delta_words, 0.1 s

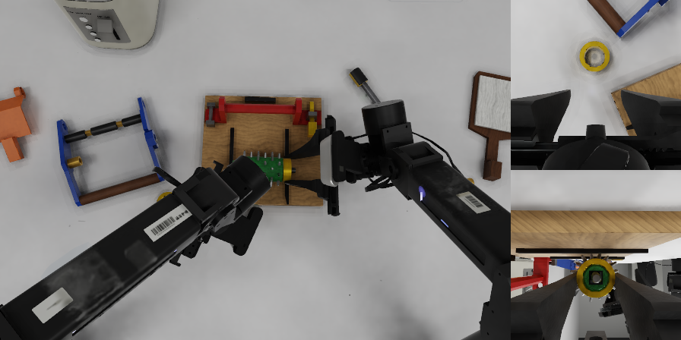R 68 710 175, -87 50 1, -1 0 -100, 42. L -112 707 100, -30 94 16, 41 -2 91, 61. Camera 759, 0 97 24, 100 0 0

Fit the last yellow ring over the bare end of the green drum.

R right 0 tipaway 0 close 42 L left 13 up 6 near 3 tipaway 4 cw 5 tipleft 9 open 1
